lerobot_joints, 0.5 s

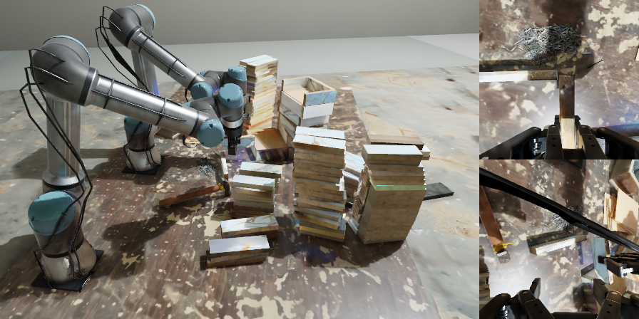R joints 113 -77 104 -128 -59 22, 435 173 200, -6 54 -84, -5 84 54, 75. L joints 84 -93 127 -124 -91 -20, 417 390 107, 0 -1 -100, -23 97 -1, 20. Camera 613 -978 819, -12 85 -51, 99 14 0
{"right_j1.pos": 113.3, "right_j2.pos": -76.7, "right_j3.pos": 103.6, "right_j4.pos": -127.7, "right_j5.pos": -58.9, "right_j6.pos": 22.4, "right_grip.pos": 86, "left_j1.pos": 84.0, "left_j2.pos": -92.9, "left_j3.pos": 126.8, "left_j4.pos": -124.3, "left_j5.pos": -90.6, "left_j6.pos": -19.5, "left_grip.pos": 23}

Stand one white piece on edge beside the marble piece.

{"right_j1.pos": 114.2, "right_j2.pos": -76.6, "right_j3.pos": 99.5, "right_j4.pos": -121.2, "right_j5.pos": -67.1, "right_j6.pos": 24.0, "right_grip.pos": 85, "left_j1.pos": 83.6, "left_j2.pos": -89.0, "left_j3.pos": 129.9, "left_j4.pos": -130.9, "left_j5.pos": -90.0, "left_j6.pos": -20.1, "left_grip.pos": 0}
